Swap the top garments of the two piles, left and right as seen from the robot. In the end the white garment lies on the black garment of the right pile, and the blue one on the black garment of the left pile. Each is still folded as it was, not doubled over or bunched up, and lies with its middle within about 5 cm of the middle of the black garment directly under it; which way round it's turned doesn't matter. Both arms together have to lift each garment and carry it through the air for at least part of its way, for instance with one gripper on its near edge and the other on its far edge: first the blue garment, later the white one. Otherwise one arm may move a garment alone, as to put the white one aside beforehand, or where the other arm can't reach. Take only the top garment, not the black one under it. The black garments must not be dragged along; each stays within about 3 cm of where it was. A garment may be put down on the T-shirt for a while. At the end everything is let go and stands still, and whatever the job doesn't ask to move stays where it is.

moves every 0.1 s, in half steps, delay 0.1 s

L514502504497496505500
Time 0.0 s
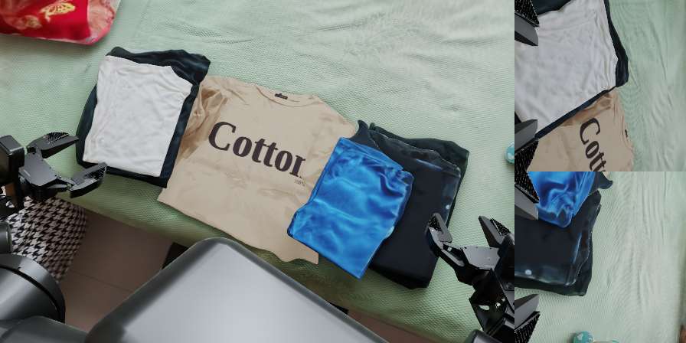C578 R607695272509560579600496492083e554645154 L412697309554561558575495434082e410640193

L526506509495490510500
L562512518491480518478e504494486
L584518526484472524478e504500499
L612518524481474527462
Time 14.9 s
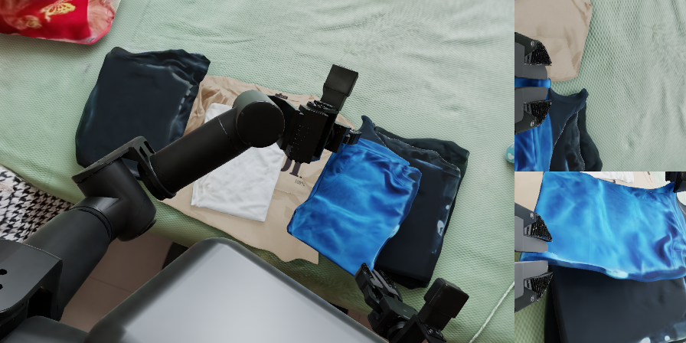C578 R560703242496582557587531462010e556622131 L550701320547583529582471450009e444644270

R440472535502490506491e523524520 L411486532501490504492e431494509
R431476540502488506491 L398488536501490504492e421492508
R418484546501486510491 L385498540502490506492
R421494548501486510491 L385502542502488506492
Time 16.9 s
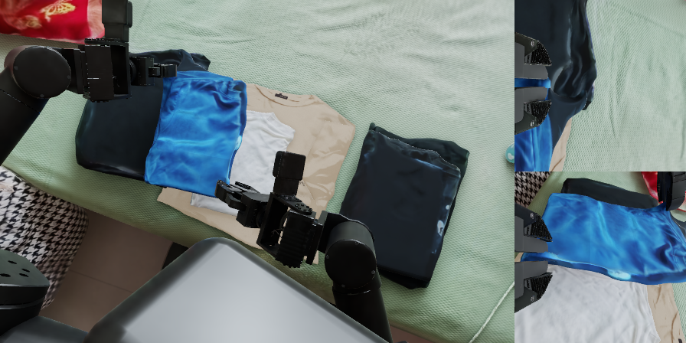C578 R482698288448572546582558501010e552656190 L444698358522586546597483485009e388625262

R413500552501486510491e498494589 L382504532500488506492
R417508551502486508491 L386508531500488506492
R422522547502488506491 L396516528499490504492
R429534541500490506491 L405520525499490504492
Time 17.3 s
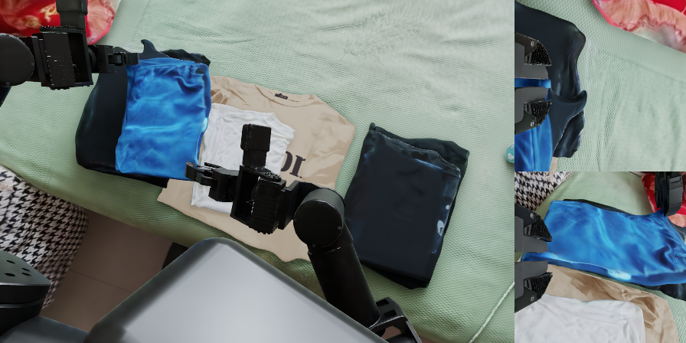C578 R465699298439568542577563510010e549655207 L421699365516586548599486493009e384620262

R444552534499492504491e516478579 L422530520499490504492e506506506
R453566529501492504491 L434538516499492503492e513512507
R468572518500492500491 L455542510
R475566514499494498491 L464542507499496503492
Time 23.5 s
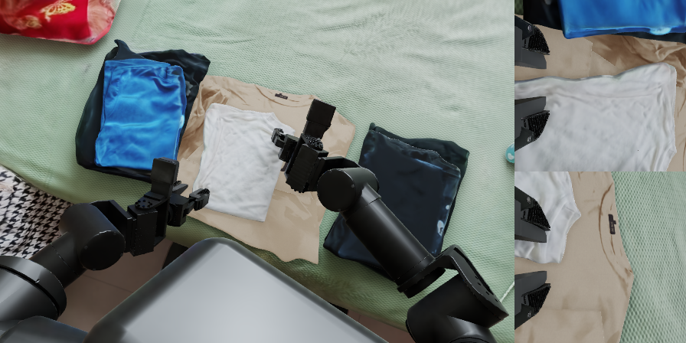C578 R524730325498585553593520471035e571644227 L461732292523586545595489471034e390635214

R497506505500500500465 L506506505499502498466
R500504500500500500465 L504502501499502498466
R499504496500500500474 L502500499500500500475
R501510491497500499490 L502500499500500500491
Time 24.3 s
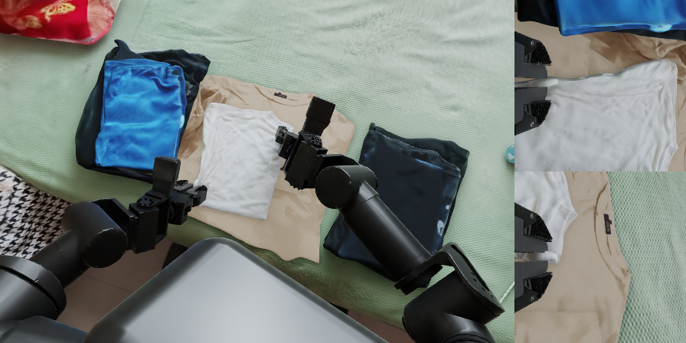C578 R523730327498584554593521471009e570644228 L461733293524586545595489470010e390636215

R500484494 L501476497
R500460500 L501456497
R498438507 L498440501
R496440514 L497448503e492488488
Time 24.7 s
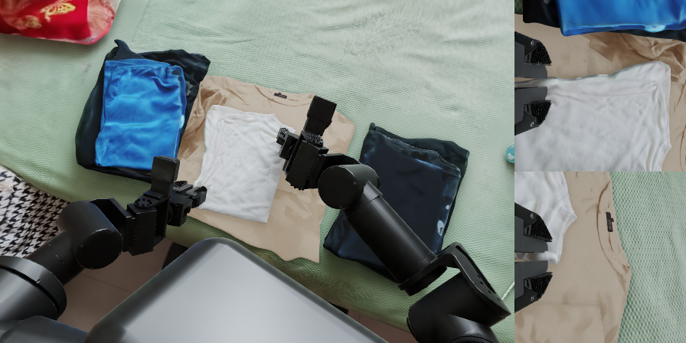C578 R524725325499586552593519470009e572643227 L462725291524586544595489470010e389634214

R496450516 L499462503e498494488
R496468514 L499482498
R498480513 L500494500
R499488511
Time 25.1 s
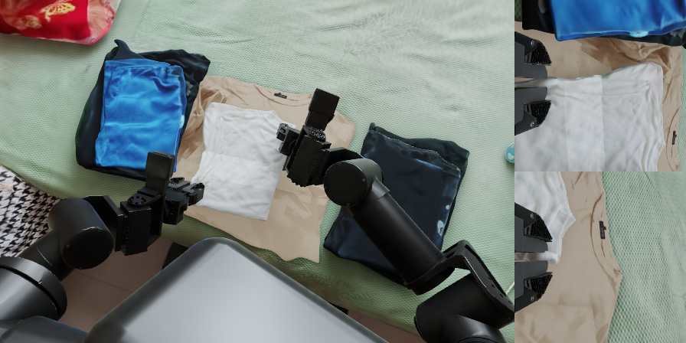C578 R524720325499585552594519470010e574642227 L461720292524586545595489470010e388632212

R499488511
R499488511
R499488511
R499490511
R500492508
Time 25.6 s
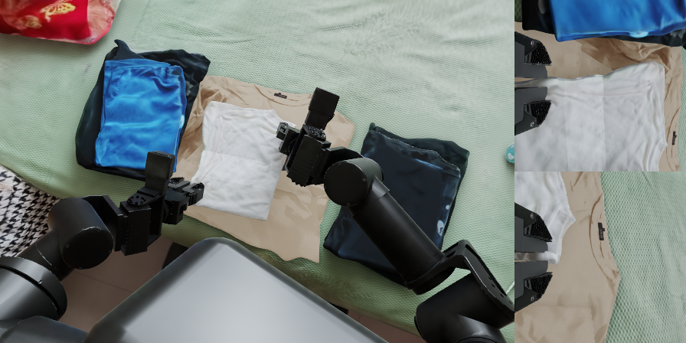C578 R524719326499585553594520471010e574642227 L461720292524586545595489470010e388632212

R500496506
R499496504
hold
hold
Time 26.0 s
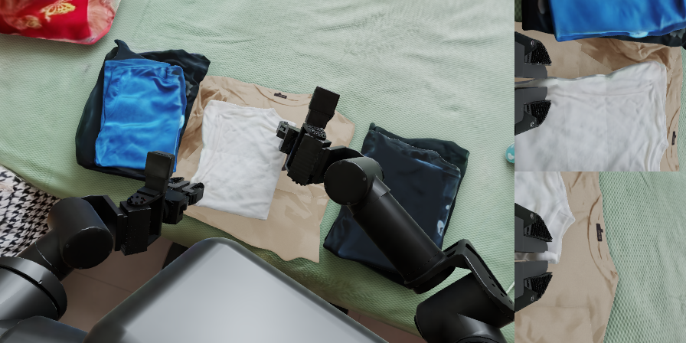C578 R524719326498585553593520471009e574642228 L461720292524586545595489470010e388632212

hold
hold
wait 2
R506490498 L505490496
R511482496 L509480495
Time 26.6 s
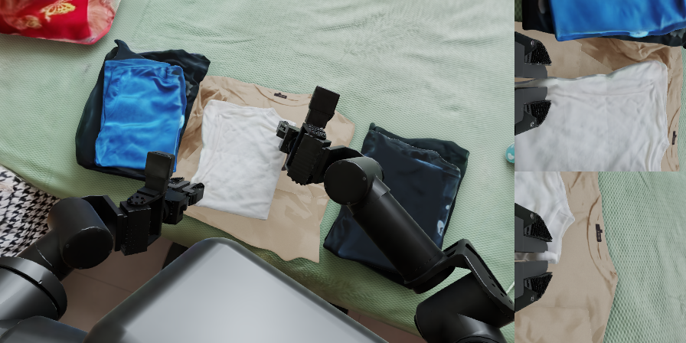C578 R523718326498585553593520471009e575642227 L461720292524586545595489470010e388632212

R523464493 L521458493
R531448491 L529444491499500498491
R546436488 L545432490499500496491
R557432482 L554430485499500496491
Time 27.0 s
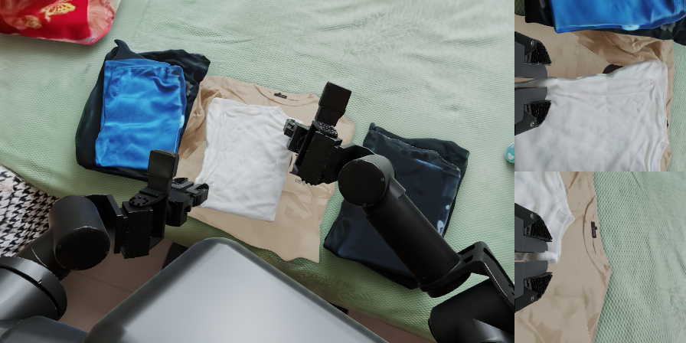C578 R528710325498585553593520470009e580640225 L466711290524586544595488471010e389633212

R577448478501502497492 L574444483500502494491
R588464473503502495492 L585462478500502492491
R604486464 L600482471497502490491
R612498461 L609494466498502492491e581550490
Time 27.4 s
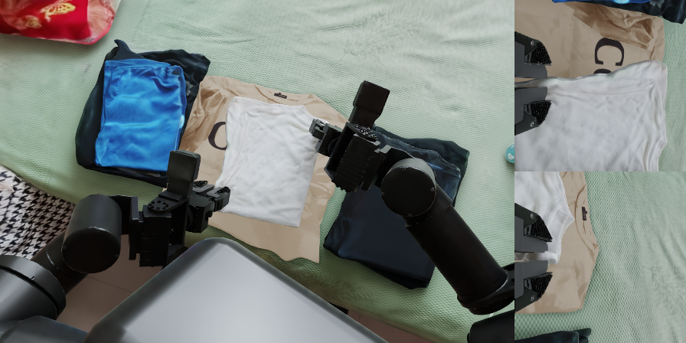C578 R546700319499584554593520470009e594635217 L483701285529586543594483470010e398641211

R615504460499502496492e549478437 L613498465498502492491e586548488
R617504458498504494492e543476436 L613498465498502492491
R615504458 L611500466498504492491
R617504458499502496492 L613500465498504492491
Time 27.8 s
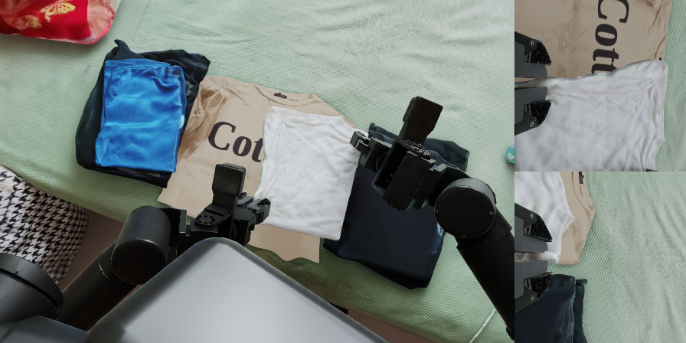C578 R569700311502584554593518469009e604628205 L506701278534585541592478469010e414649210

R617502458499502496492 L613500465498502492491
R617502458499504496492 L612498463498502492491
R614504456e526460450 L610500464498502492491e558518526
R615506458499504496492e521464454 L610500464498502492491e556516533
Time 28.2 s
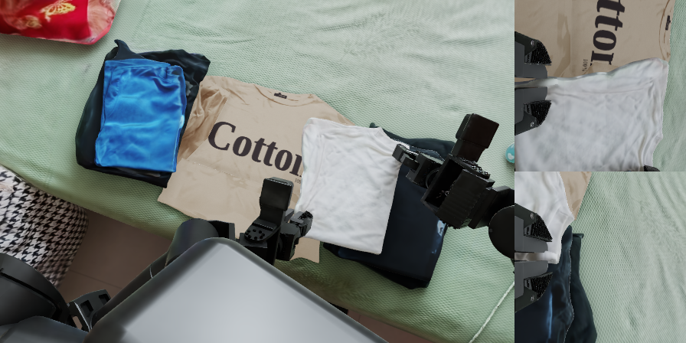C578 R588700305503584554593517468009e612620196 L525701272539584539591473469010e428652210

R610512457499504496492 L605510467498504492491
R605518459 L599518469498502492491
R587528465499504496492 L583536472
R578536468 L572546476499502496491e535506533
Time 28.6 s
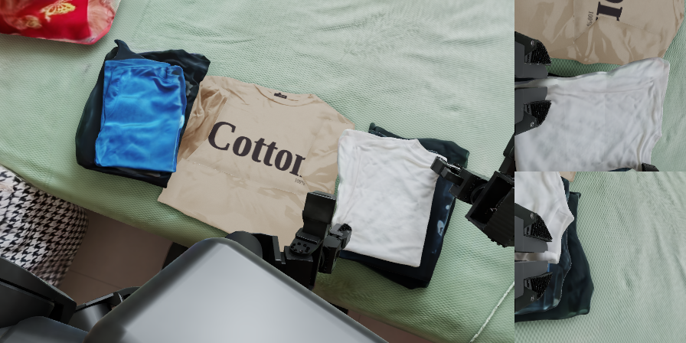C578 R609702298506583555593515467009e616613189 L546704265543582537589467468010e438655213

R557542474 L553554482e518508545
R545546478 L538554488499502498491
R525542486 L520546492
R515538489 L509538495
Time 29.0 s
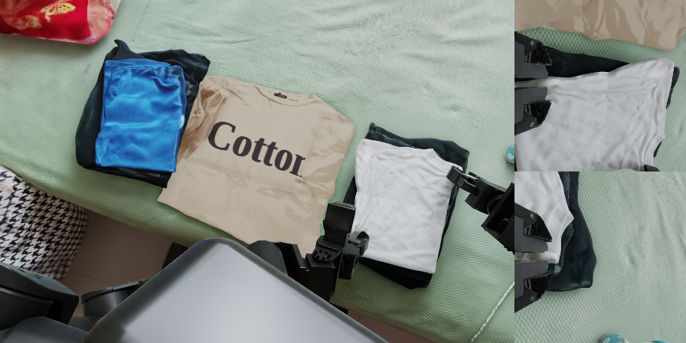C578 R620710294507583555593514467010e615613188 L557715262546581536588464468010e444655219

R508528493 L502526499e493504538
R506520492 L498518501e489506545
R505510494497502499526 L495512504503502503526
R505506494497502499526 L494508502503502501526
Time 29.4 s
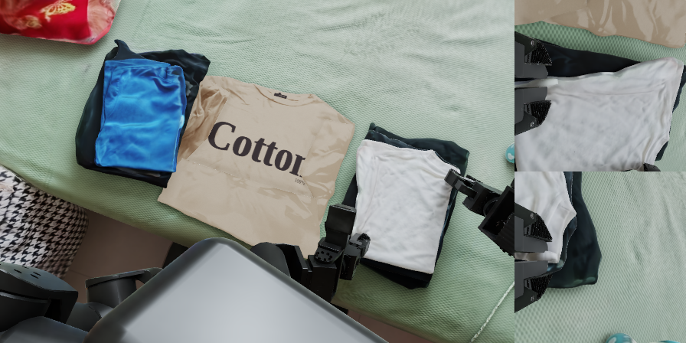C578 R621713294508583555593514466012e615615188 L557718261546581535588464468013e444656223

R502506493498500501522 L495504504503500501521
R496512489498500501510 L497500509503498501509
R496512487 L499498511
R496510487 L499498511
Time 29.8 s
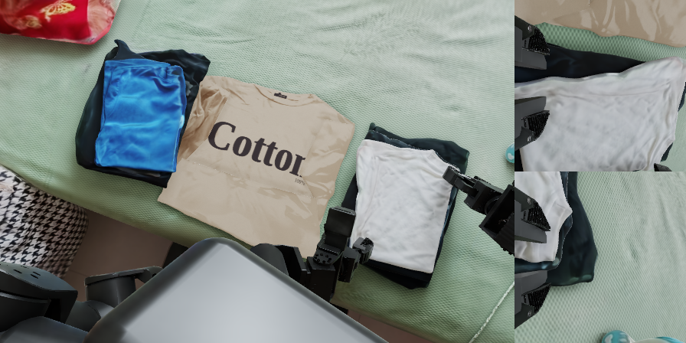C578 R621713294508583555593514465034e615615188 L557719261546582535588465467034e443656224

R498506492 L499498509
R499504496 L497500505
R499502496 L499500504
hold
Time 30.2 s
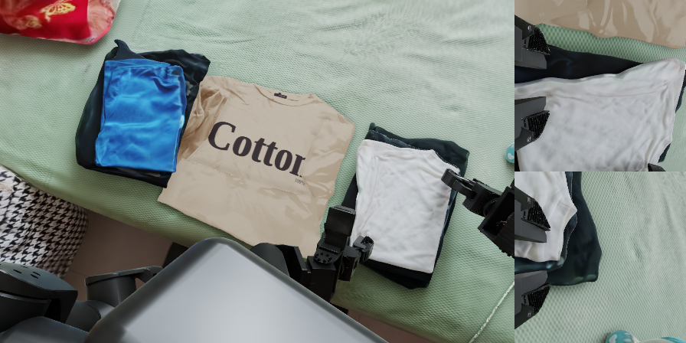C578 R621714294508583554593513466034e615615188 L557719261546581536588465467034e443656224

hold
hold
hold
R500490500 L500488500
R500478500 L500478500
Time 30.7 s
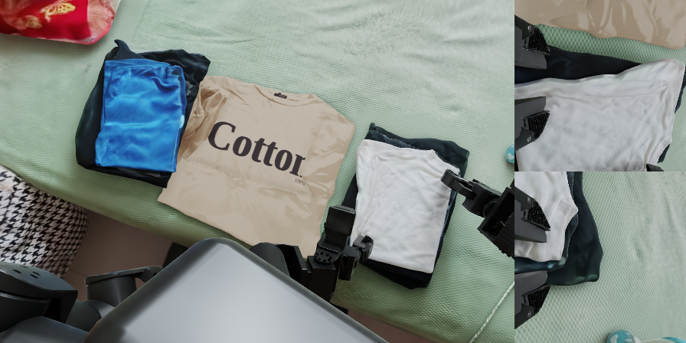C578 R621713293508584554593514466034e615614188 L557718262545581537588466467034e443656225

R502454499 L497454499
R502434499 L494438500e484502530
R504430486 L475432508e468502539
R502434474 L459434517
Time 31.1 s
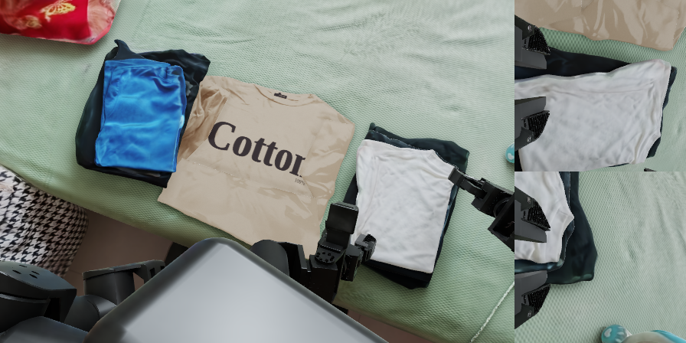C578 R621704292508584554593514465034e617608185 L555709262545582536588466468034e441656227

R504446459 L442446522
R503450457 L432452525
R501468464 L445470519
R497480478 L466480511
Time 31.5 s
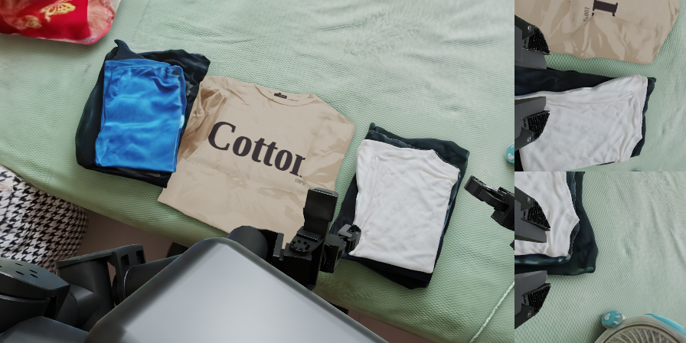C578 R622692284508583554593513465034e621593179 L542697268545581537588465468034e431656231

R496492489 L484490503
R499498496 L494498500e490498509
L499500496
hold
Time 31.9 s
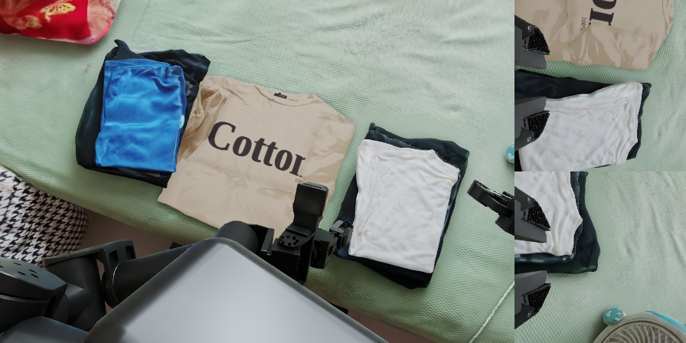C578 R622691282508583554593513465034e621589178 L540696268545581537588465468034e428655233

L501500496
L501500496
L501500496
hold
hold
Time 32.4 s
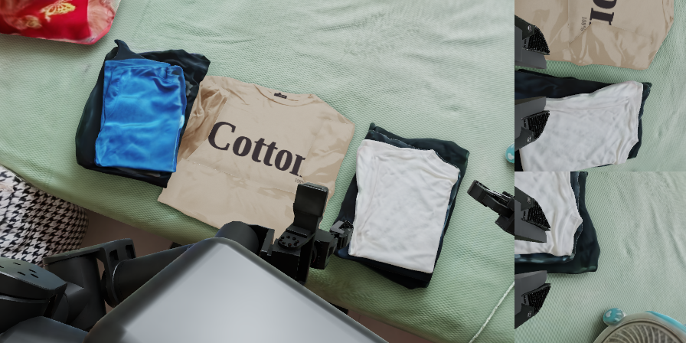C578 R622691282508583554593513465034e621589178 L540696268546581536588465467034e428655233

hold
hold
hold
hold
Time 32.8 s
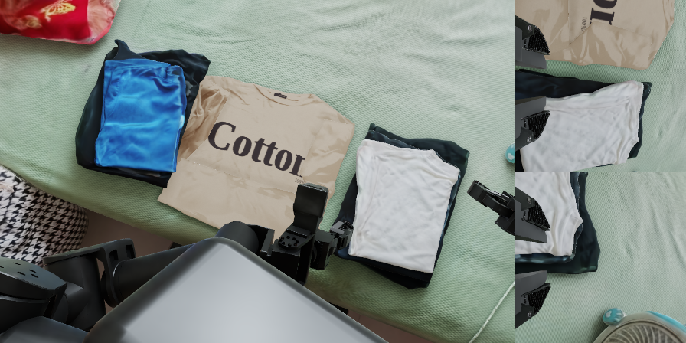C578 R622691282508583554593513465034e621589178 L540696268546581536588465467034e428655233

hold
hold
hold
hold
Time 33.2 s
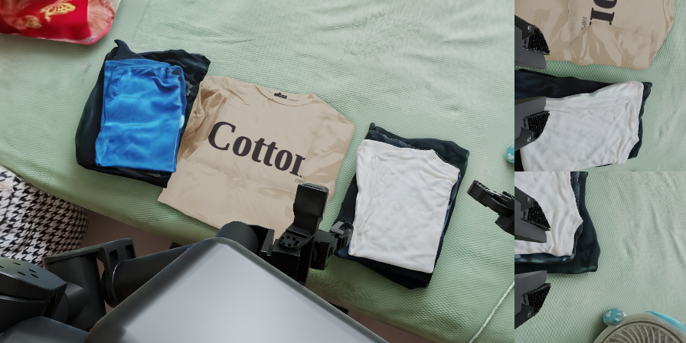C578 R622691282508583554593513465034e621589178 L540696268546581536588465467034e428655233

hold
hold
hold
hold
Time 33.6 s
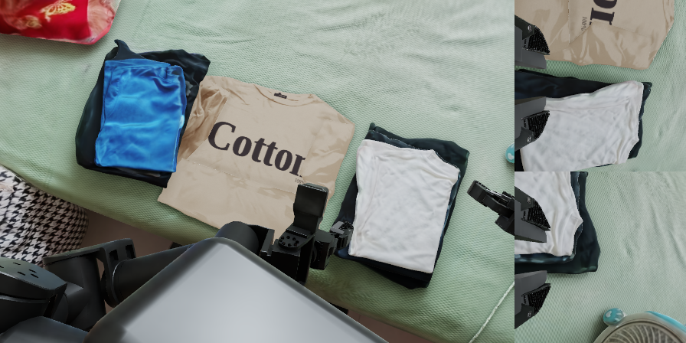C578 R622691282508583554593513465034e621589178 L540696268546581536588465467034e428655233

done
